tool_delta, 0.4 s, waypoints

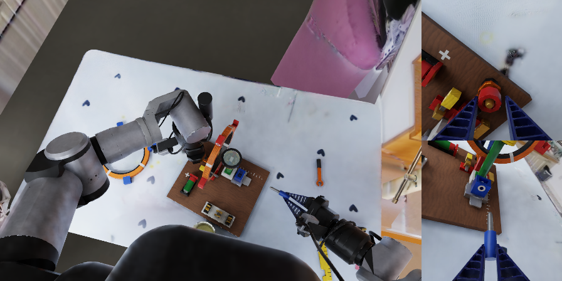R 230 827 146, -64 44 64, 42 -50 76, 15. L -47 863 300, -1 100 0, -22 -1 98, 35. Camera 915, 0 93 37, 100 0 0

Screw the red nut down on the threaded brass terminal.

R500500500500500500485 L499498500501499449465
